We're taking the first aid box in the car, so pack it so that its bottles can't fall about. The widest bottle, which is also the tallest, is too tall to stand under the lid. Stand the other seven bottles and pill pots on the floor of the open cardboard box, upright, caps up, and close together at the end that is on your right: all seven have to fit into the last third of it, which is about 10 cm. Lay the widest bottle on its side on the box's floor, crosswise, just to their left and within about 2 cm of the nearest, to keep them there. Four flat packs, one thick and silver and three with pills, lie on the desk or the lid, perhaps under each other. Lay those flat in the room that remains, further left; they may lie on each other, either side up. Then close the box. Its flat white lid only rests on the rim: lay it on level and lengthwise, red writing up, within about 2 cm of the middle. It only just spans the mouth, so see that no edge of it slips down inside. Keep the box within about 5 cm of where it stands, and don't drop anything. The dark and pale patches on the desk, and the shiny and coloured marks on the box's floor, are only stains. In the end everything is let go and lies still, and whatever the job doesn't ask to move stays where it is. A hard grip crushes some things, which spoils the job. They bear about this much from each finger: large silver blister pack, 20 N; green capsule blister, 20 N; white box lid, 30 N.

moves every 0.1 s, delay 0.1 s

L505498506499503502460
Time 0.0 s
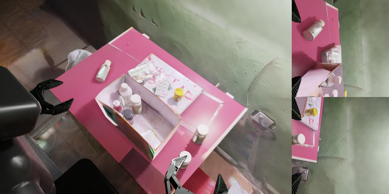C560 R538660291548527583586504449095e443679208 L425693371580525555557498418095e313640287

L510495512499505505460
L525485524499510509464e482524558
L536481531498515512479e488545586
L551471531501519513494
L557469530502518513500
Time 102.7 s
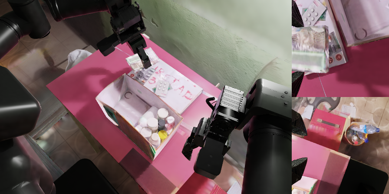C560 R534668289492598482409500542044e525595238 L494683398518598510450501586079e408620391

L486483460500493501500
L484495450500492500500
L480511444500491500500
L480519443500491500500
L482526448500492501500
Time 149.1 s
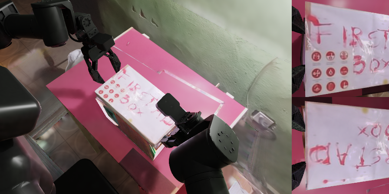C560 R518686321480590539571486569060e521609214 L464686375531591471431500428061e367637396

R494499502 L502499498
R494499502 L502499498
R494499502 L501499497
R494499502 L501498497
R494499502 L502498498
R494499502 L502498498
R494499502 L501498498
R494499502 L501498497
R496499500 L500498499
R498499498 L498498501
R505493492 L491492508
R513488486 L485487514
R523472482 L480472520
R526459480 L478459522
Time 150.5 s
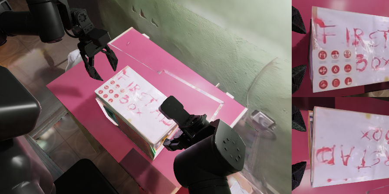C560 R521681315478590537569488571060e520609211 L458681379530591470430499429061e362634396

R523459487 L485459520
R517466493 L490467514
R508481497 L495482506
R505491500 L499492504
R501497500
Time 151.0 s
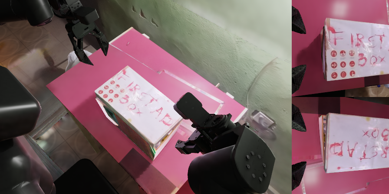C560 R527669311479590538570486570060e517607206 L454668385531591471430501428061e358628397

R501498501
R501498500
R501498500
hold
hold
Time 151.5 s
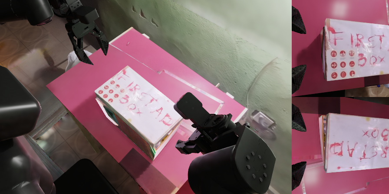C560 R527668311479590538570486570060e517607206 L454668385531591471430501428061e358628397

hold
hold
hold
hold
hold
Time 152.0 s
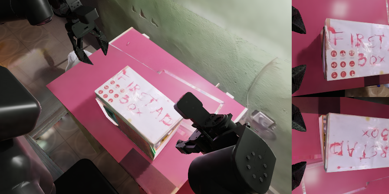C560 R528668311479590539570486570060e517607206 L454668385531591471430501428061e358628397

hold
hold
hold
hold
hold
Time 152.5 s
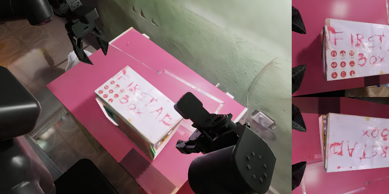C560 R528668311479590539570486570060e517607206 L454668385531591471430501428061e358628397

done
